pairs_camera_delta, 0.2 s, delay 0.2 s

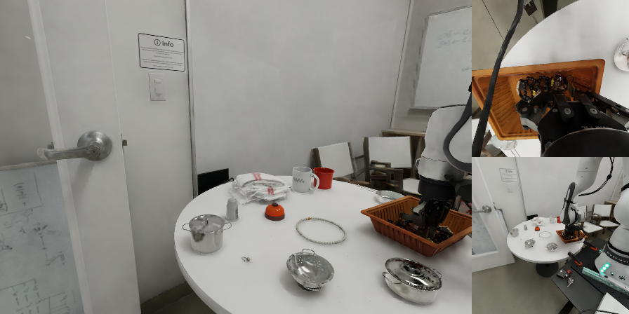R 513 210 642, -1 97 24, -93 8 -37, 25. Camera 403, 1 -97 -25

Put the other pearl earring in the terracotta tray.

position x=+0 y=-3 z=-2 rotation rx=+0.1 ry=-0.1 rz=+0.0 grip=+1
